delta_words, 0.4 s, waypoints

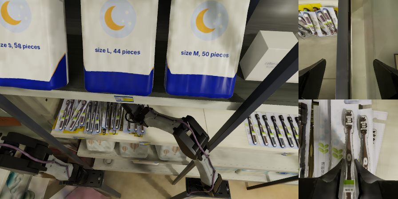R -63 867 474, -10 70 71, 99 11 4, 17. L -589 698 261, 4 87 48, -100 0 8, 87. Camera 912, 1 84 55, 100 -2 0

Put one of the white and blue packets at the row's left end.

R right 1 up 42 near 6 tipaway 1 tipleft 1 close 14 L right 0
